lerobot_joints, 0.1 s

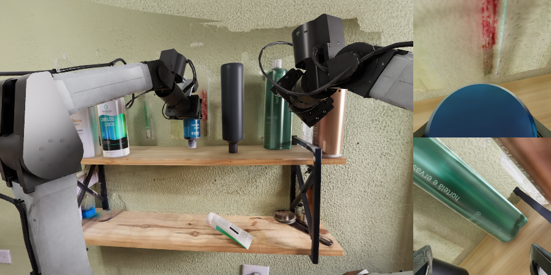R joints 23 48 76 -39 37 53, 258 -232 450, 95 -26 -16, -29 -64 -71, 80. L joints -27 88 104 -42 -8 -4, 410 49 414, 86 -28 -43, -31 -95 0, 57. Camera -234 5 444, 99 -1 -16, -1 -100 -2
{"right_j1.pos": 23.0, "right_j2.pos": 48.1, "right_j3.pos": 75.6, "right_j4.pos": -38.9, "right_j5.pos": 37.4, "right_j6.pos": 53.0, "right_grip.pos": 82, "left_j1.pos": -26.8, "left_j2.pos": 88.0, "left_j3.pos": 104.0, "left_j4.pos": -41.6, "left_j5.pos": -8.0, "left_j6.pos": -3.6, "left_grip.pos": 58}

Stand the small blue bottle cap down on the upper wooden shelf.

{"right_j1.pos": 23.5, "right_j2.pos": 48.0, "right_j3.pos": 75.4, "right_j4.pos": -38.9, "right_j5.pos": 37.8, "right_j6.pos": 53.0, "right_grip.pos": 81, "left_j1.pos": -26.4, "left_j2.pos": 87.5, "left_j3.pos": 101.9, "left_j4.pos": -40.5, "left_j5.pos": -7.5, "left_j6.pos": -3.8, "left_grip.pos": 42}
